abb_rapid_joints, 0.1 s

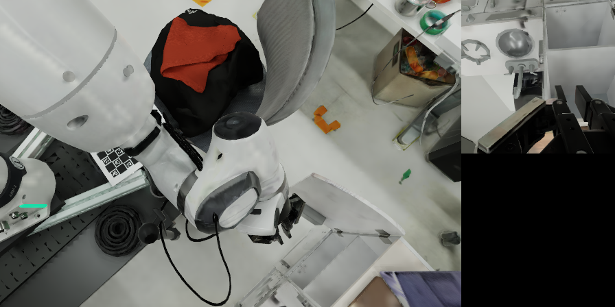R joints -10 33 -39 -126 -48 170 101, 482 384 268, 55 -7 -83, 10 99 -2, 19. Camera 392 309 950, -18 16 -97, 66 75 0
MoveAbsJ [-9.8,32.8,-39.4,-126.5,-47.5,169.8,100.7], vmax, fine, tool0;
g_MoveTo 19.0;

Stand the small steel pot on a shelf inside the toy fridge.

MoveAbsJ [0.1,27.1,-45.2,-133.3,-50.0,164.9,110.3], vmax, fine, tool0;
g_MoveTo 38.1;
